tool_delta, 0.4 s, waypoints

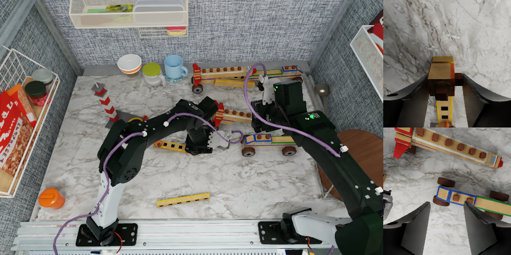R 219 660 439, -19 71 68, 96 1 27, 49. L 1 822 421, 26 96 -5, -20 0 -98, 43. Camera 859, -2 84 54, 100 2 0

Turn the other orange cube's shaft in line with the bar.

R499500500500501500501 L497503507501498488457
